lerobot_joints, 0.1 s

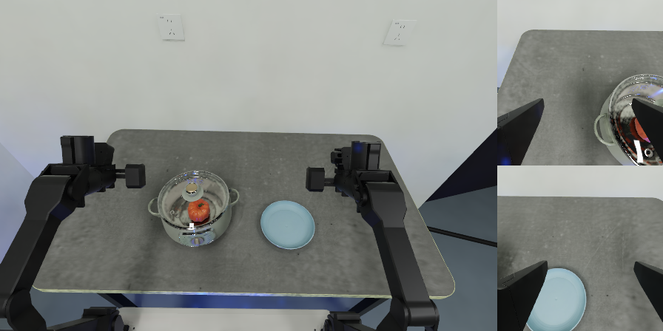R joints 1 72 81 -48 -1 0, 357 -296 306, 76 2 -64, 2 -100 -1, 86. L joints 1 72 80 -49 0 0, 355 305 300, 75 1 -66, 2 -100 0, 86. Camera -100 -50 848, 67 -1 -74, 1 -100 2
{"right_j1.pos": 0.7, "right_j2.pos": 72.3, "right_j3.pos": 80.7, "right_j4.pos": -48.5, "right_j5.pos": -0.5, "right_j6.pos": 0.2, "right_grip.pos": 100, "left_j1.pos": 0.9, "left_j2.pos": 72.3, "left_j3.pos": 79.8, "left_j4.pos": -48.6, "left_j5.pos": 0.2, "left_j6.pos": -0.4, "left_grip.pos": 100}

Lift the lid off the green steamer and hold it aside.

{"right_j1.pos": 0.7, "right_j2.pos": 72.3, "right_j3.pos": 80.7, "right_j4.pos": -48.5, "right_j5.pos": -0.5, "right_j6.pos": 0.2, "right_grip.pos": 100, "left_j1.pos": -0.7, "left_j2.pos": 72.6, "left_j3.pos": 79.6, "left_j4.pos": -49.0, "left_j5.pos": 0.0, "left_j6.pos": -0.5, "left_grip.pos": 100}
